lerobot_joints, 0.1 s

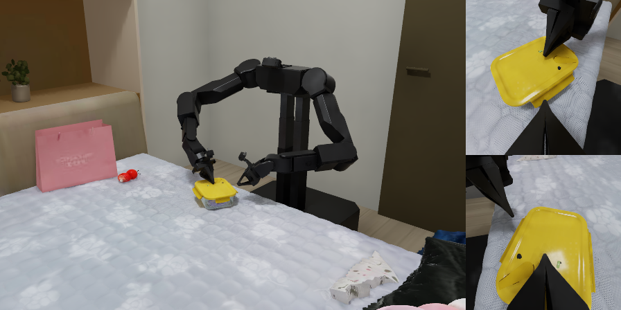R joints -65 26 99 -67 -60 28 6, 492 -3 71, 15 79 -60, 98 -19 0, 0. L joints 27 -36 -42 90 43 -29 -38, 439 107 77, 37 -68 -64, -88 -47 0, 0. Camera 1700 1211 818, -70 -63 -34, -67 74 0
{"right_j1.pos": -65.4, "right_j2.pos": 25.6, "right_j3.pos": 99.3, "right_j4.pos": -67.2, "right_j5.pos": -60.0, "right_j6.pos": 28.3, "right_j7.pos": 6.4, "right_grip.pos": 0, "left_j1.pos": 26.6, "left_j2.pos": -35.8, "left_j3.pos": -42.1, "left_j4.pos": 90.0, "left_j5.pos": 42.9, "left_j6.pos": -29.0, "left_j7.pos": -38.3, "left_grip.pos": 0}

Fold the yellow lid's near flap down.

{"right_j1.pos": -65.3, "right_j2.pos": 25.9, "right_j3.pos": 99.6, "right_j4.pos": -67.2, "right_j5.pos": -60.2, "right_j6.pos": 27.9, "right_j7.pos": 7.2, "right_grip.pos": 0, "left_j1.pos": 25.9, "left_j2.pos": -34.4, "left_j3.pos": -43.0, "left_j4.pos": 88.1, "left_j5.pos": 40.7, "left_j6.pos": -28.6, "left_j7.pos": -36.3, "left_grip.pos": 0}
